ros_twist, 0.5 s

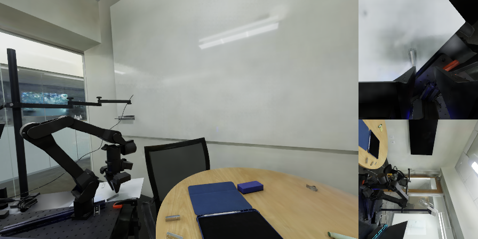R 66 105 87, -2 -2 -100, 81 -59 -1, 31. Camera 433 -491 436, -10 99 -7, 99 10 -4

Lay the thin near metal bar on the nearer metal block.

twist: {linear: {x: -0.021, y: 0.010, z: -0.015}, angular: {x: 0.00, y: -0.01, z: 0.05}}
gripper: {position: 0.029}
